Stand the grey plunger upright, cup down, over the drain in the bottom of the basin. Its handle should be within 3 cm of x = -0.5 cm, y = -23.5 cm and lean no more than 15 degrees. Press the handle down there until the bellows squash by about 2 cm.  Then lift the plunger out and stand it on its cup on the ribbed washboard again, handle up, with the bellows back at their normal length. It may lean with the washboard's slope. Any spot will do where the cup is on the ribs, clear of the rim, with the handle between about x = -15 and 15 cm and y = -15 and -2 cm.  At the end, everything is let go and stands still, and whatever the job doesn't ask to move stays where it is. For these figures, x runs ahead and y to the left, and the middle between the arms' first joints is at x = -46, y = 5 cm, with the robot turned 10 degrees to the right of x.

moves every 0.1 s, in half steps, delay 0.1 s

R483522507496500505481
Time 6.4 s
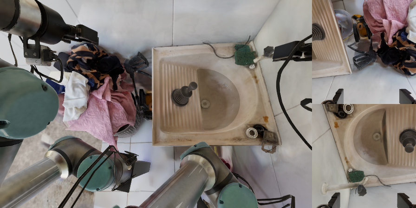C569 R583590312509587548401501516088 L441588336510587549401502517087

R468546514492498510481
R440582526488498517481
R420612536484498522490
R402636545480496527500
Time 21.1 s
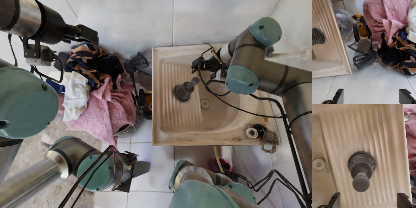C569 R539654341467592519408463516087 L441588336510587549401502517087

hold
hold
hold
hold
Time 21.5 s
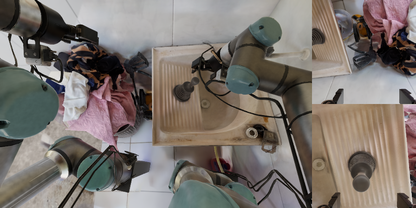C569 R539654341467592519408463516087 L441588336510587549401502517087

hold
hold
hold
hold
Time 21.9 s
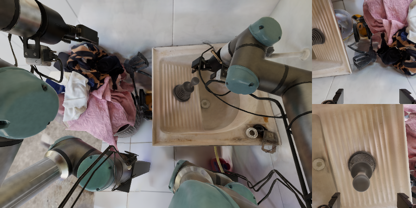C569 R539654341467592519408464516087 L441588336510587549401502517087

hold
hold
hold
hold
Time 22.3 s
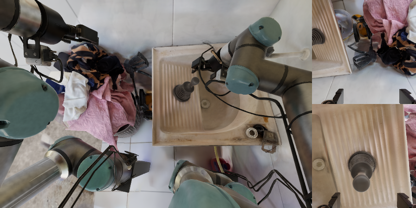C569 R539654341467592519408463516087 L441588336510587549401502517087

done
